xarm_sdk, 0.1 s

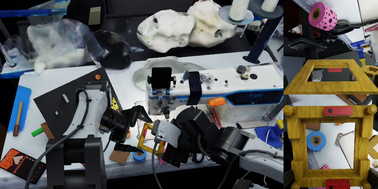R 193 3 138, 40 53 -75, 89 -42 18, 81. L 216 61 155, -22 -74 -64, 89 -42 17, 98. Camera -95 109 820, 58 -7 -81, -13 -99 0
right.set_servo_cartesian([193.4, 3.4, 138.0, 166.6, -39.9, 73.7])
right.set_gripper_position(704)
left.set_servo_cartesian([216.5, 61.4, 154.8, 164.7, 48.8, 53.2])
left.set_gripper_position(846)

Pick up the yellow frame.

right.set_servo_cartesian([193.4, 3.4, 137.9, 166.5, -39.9, 73.7])
right.set_gripper_position(584)
left.set_servo_cartesian([216.5, 61.4, 154.9, 164.6, 48.8, 53.2])
left.set_gripper_position(823)
